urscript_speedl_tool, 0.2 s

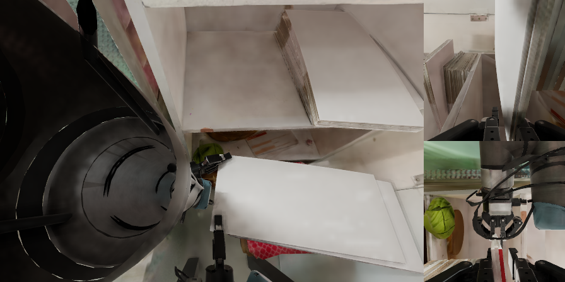R 27 514 -6, -1 -1 100, 0 -100 -1, 22. L 65 514 196, 91 0 42, 0 100 0, 17. Camera 410, 2 89 46, 100 -2 0

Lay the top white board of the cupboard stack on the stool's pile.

speedl(in_tool([0.002, 0.046, -0.109, -0.01, -0.01, 0.03]), a=5) # right
rq_move(68) # right
speedl(in_tool([-0.004, -0.005, -0.115, 0.00, 0.00, 0.00]), a=5) # left
rq_move(155) # left
